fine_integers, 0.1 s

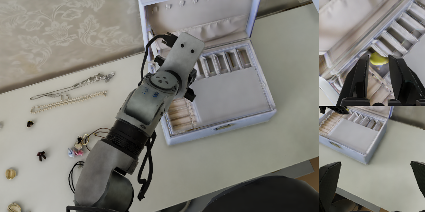R 173 -271 203, 74 36 -57, 40 -91 -5, 82. L 379 -69 79, 44 -54 -72, -78 -63 0, 23. Camera 108 81 769, 30 -10 -95, -32 -95 0
17326,-27089,20309,-25424,-4958,-13149,8180,37934,-6910,7890,23914,-11473,9634,2264

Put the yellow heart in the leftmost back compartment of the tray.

17324,-27090,20308,-25427,-4961,-13148,8180,37774,-7013,7075,23873,-11587,9516,1156
